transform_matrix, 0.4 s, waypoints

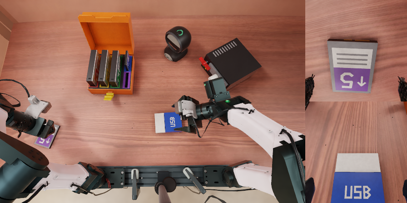R 218 -53 94, -3 81 -58, 100 4 -1, 90. L 192 476 68, -1 -1 -100, -29 -96 1, 90. Camera 58 28 787, 31 1 -95, -1 -100 -2
right matrix: -0.012 0.999 -0.035 0.218 0.584 0.035 0.811 -0.053 0.812 -0.010 -0.584 0.094; gripper: 0.090
left matrix: 0.956 -0.293 -0.007 0.192 -0.293 -0.956 -0.006 0.476 -0.005 0.008 -1.000 0.068; gripper: 0.090

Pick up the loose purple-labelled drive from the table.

right gripper: 0.091
left matrix: 0.953 -0.302 -0.011 0.191 -0.303 -0.953 -0.018 0.481 -0.005 0.021 -1.000 0.017; gripper: 0.091
